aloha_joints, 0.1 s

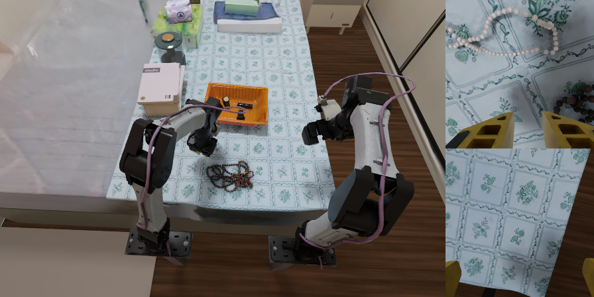R joints -14 88 83 -71 -8 -27, 315 -282 197, 27 9 -96, 25 -97 -1, 94. L joints -22 108 76 -59 -3 -2, 316 114 59, 2 6 -100, -34 -94 -6, 22. Camera -138 14 843, 52 3 -85, 5 -100 0
[-0.383, 1.877, 1.323, -1.023, -0.058, -0.030, 0.23, -0.239, 1.537, 1.453, -1.237, -0.146, -0.475, 1.00]

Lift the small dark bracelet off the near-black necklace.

[-0.415, 1.802, 1.252, -1.022, -0.027, -0.340, 0.24, -0.239, 1.537, 1.453, -1.237, -0.146, -0.475, 1.00]
